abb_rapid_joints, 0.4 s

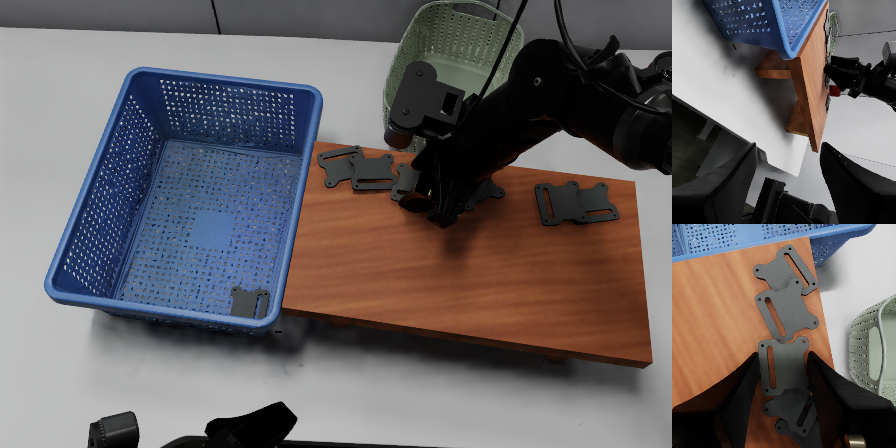R joints 24 109 -80 25 50 -63, 357 -58 131, 12 44 -89, 96 -27 0, 44. L joints -111 77 -9 -87 -60 -61, 94 69 145, 67 -60 -44, 33 -29 90, 57. Camera -2 11 691, 48 2 -88, 5 -100 0
T_ROB_R: MoveAbsJ [24.2,108.9,-80.4,24.9,49.6,-62.6], vmax, fine, tool0;
T_ROB_R: g_MoveTo 44.1;
T_ROB_L: MoveAbsJ [-110.7,77.3,-8.8,-87.5,-59.6,-60.6], vmax, fine, tool0;
T_ROB_L: g_MoveTo 57.2;

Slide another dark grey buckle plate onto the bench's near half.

T_ROB_R: MoveAbsJ [24.6,108.0,-81.6,23.3,51.7,-59.9], vmax, fine, tool0;
T_ROB_R: g_MoveTo 33.9;
T_ROB_L: g_MoveTo 57.9;
